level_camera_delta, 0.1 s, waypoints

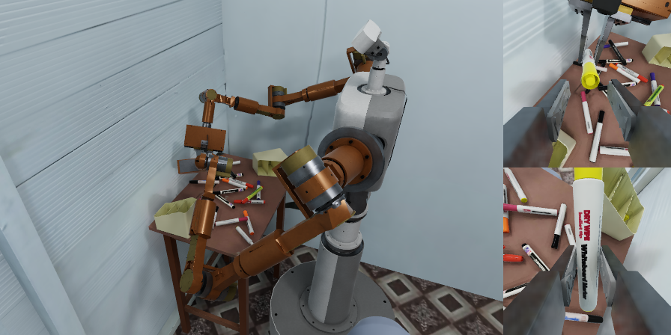R -200 776 1151, -14 82 -55, -98 -20 -6, 15. L -186 727 1064, -15 61 78, 98 0 19, 29. Camera 971, 0 56 83, 100 0 0

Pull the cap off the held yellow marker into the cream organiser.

R503502498500500498485 L497510512499500499500
